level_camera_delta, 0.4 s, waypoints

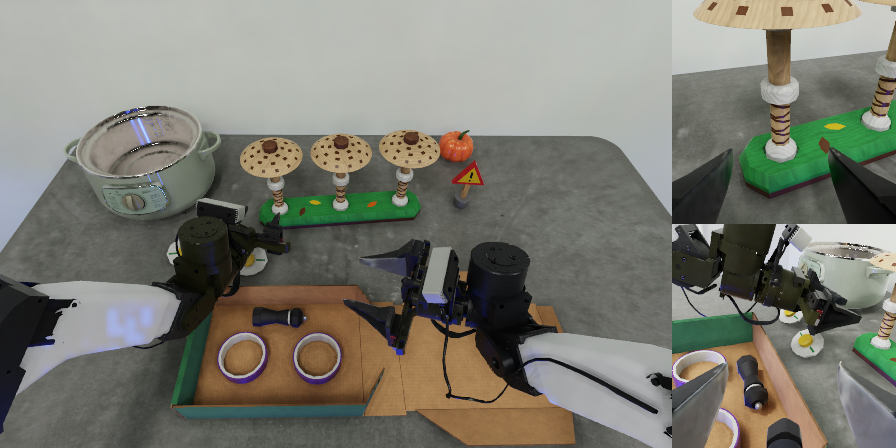R 33 465 288, -92 17 34, 34 -3 94, 68. L -136 513 460, 26 27 93, 96 0 -27, 60. Camera 605, 0 76 65, 100 0 0

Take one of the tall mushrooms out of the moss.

R516479518509510534493 L497503501500499500501
